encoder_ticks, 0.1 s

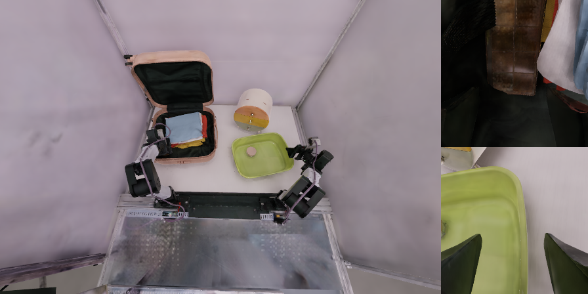R joints -43 70 28 14 -57 -10, 304 -405 132, 93 27 -25, 21 -95 -22, 64. L joints 17 84 46 -21 0 2, 307 398 47, 50 15 -85, 26 -97 -1, 67. Camera -165 19 969, 49 1 -87, 2 -100 0
1553,2839,2368,2207,1404,1929,64,2239,3004,2573,1815,2051,2068,67

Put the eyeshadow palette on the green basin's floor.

1553,2839,2368,2207,1404,1929,64,2243,3033,2549,1844,2054,2077,68
